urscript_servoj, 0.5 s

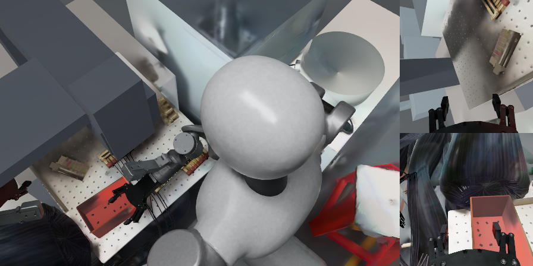R joints 0 5 -43 -115 -11 40 43, 269 205 114, 17 91 -38, 98 -19 -1, 70. L joints -62 61 63 -57 -1 -63 -42, 533 318 165, 40 -76 -52, -43 35 -83, 70. Camera -60 256 1085, 29 -34 -89, -76 -65 0
servoj([-0.0012, 0.0796, -0.7432, -2.0135, -0.1895, 0.6900, 0.7445]) # right
rq_move(0) # right
servoj([-1.0763, 1.0596, 1.0946, -0.9895, -0.0259, -1.0999, -0.7278]) # left
rq_move(2) # left

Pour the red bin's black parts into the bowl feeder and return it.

servoj([0.0272, 0.0518, -0.7813, -1.9764, -0.2068, 0.7133, 0.7107]) # right
rq_move(55) # right
rq_move(1) # left
